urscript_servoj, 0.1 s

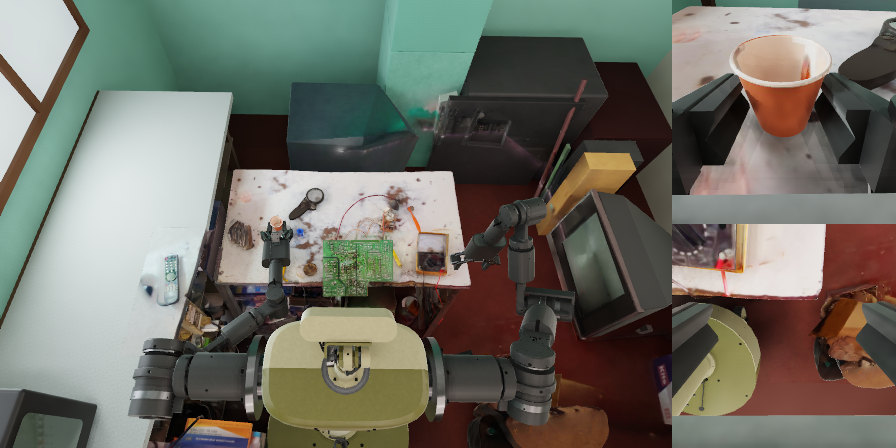R joints -51 60 87 -105 41 139 16, 399 -423 136, 0 0 -100, 0 -100 0, 78. L joints -91 -94 137 -77 74 52 -86, 616 241 20, 93 9 -34, 10 -100 0, 42. Camera -141 26 1375, 49 -1 -87, 1 -100 1
servoj([-0.8938, 1.0395, 1.5127, -1.8311, 0.7190, 2.4194, 0.2716]) # right
rq_move(0) # right
servoj([-1.5870, -1.6337, 2.3935, -1.3490, 1.2842, 0.9140, -1.5090]) # left
rq_move(119) # left

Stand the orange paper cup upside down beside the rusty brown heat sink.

servoj([-1.5870, -1.6337, 2.3935, -1.3477, 1.2863, 0.9141, -1.5100]) # left
rq_move(98) # left
